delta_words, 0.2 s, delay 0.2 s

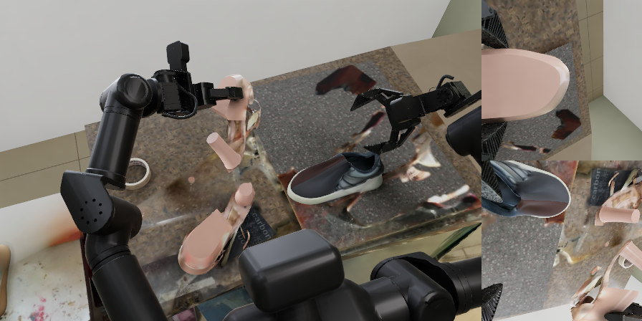R 288 811 623, -65 74 19, -30 -47 83, 95. L -28 816 733, 55 66 52, 82 -54 -18, 83. Camera 1017, 0 84 55, 100 0 0

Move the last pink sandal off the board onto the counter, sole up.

R right 49 down 25 near 12 tipnear 23 cw 4 tipright 2 close 1 L left 32 down 41 near 19 tipaway 1 cw 5 tipleft 25 close 41
